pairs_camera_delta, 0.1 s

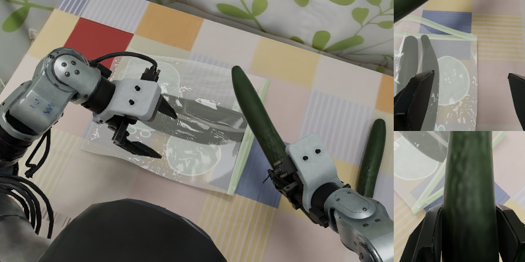R 145 62 568, -33 -30 89, 89 -42 19, 37. L -53 6 528, 70 47 54, -34 88 -33, 64. Camera 690, 0 -35 -94

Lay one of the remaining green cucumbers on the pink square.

R: position x=-25 y=-7 z=-9 rotation rx=+2.6 ry=-7.3 rz=-16.4 grip=-37 | L: position x=-1 y=+0 z=+1 rotation rx=+0.0 ry=-0.2 rz=-0.2 grip=+1
